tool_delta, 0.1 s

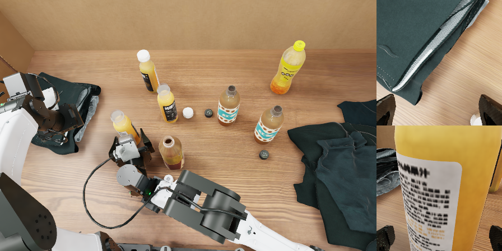R -233 691 311, -30 6 95, 95 -3 30, 84. L -402 611 319, -17 91 37, 90 -2 44, 72. Camera 752, -5 89 45, 100 6 0

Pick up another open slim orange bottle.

R507497513501500501495 L500500500500500500499
